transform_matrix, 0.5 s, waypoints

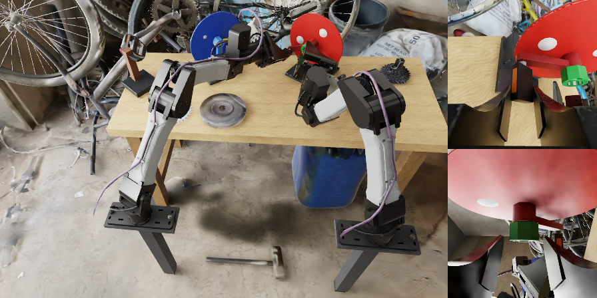R 525 -136 680, 97 -17 17, 21 24 -95, 57. L 559 -59 637, 66 -72 -18, -42 -57 71, 30. Camera -410 -17 1332, 61 12 -78, 12 -99 -6
right matrix: -0.122 0.207 0.971 0.525 -0.956 0.238 -0.171 -0.136 -0.266 -0.949 0.169 0.680; gripper: 0.057
left matrix: 0.618 -0.420 0.665 0.559 0.393 -0.567 -0.724 -0.059 0.681 0.708 -0.185 0.637; gripper: 0.030

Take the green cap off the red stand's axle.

right matrix: -0.095 0.198 0.976 0.529 -0.961 0.238 -0.142 -0.134 -0.260 -0.951 0.168 0.682; gripper: 0.058
left matrix: 0.617 -0.425 0.663 0.558 0.395 -0.562 -0.727 -0.061 0.681 0.710 -0.179 0.637; gripper: 0.000
